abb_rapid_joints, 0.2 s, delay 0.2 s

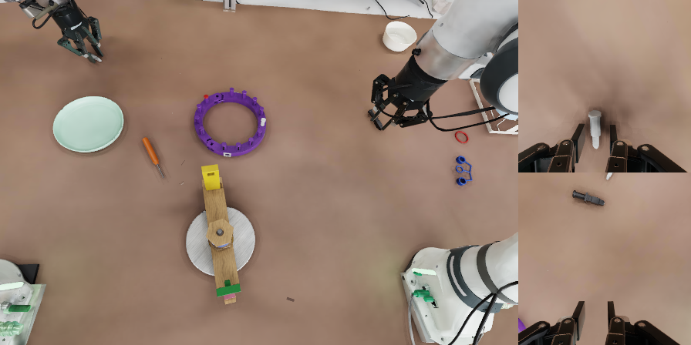R joints 76 -35 -49 -152 -30 124 101, 340 -346 209, 0 0 -100, -76 -65 0, 29. L joints -15 50 12 -84 -21 126 -53, 689 435 14, -9 -14 -99, 87 -50 -1, 31. Camera -3 7 706, 38 -11 -92, -4 -99 10
T_ROB_R: MoveAbsJ [76.3,-34.6,-49.0,-151.8,-30.2,123.6,100.7], vmax, fine, tool0;
T_ROB_R: g_MoveTo 29.0;
T_ROB_L: MoveAbsJ [-15.4,49.5,12.2,-83.6,-21.3,126.3,-52.6], vmax, fine, tool0;
T_ROB_L: g_MoveTo 31.1;

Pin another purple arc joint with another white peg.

T_ROB_R: MoveAbsJ [76.3,-34.6,-49.0,-151.8,-30.0,123.6,100.7], vmax, fine, tool0;
T_ROB_R: g_MoveTo 28.5;
T_ROB_L: MoveAbsJ [-15.4,49.0,12.2,-84.2,-21.3,126.4,-52.5], vmax, fine, tool0;
T_ROB_L: g_MoveTo 0.2;
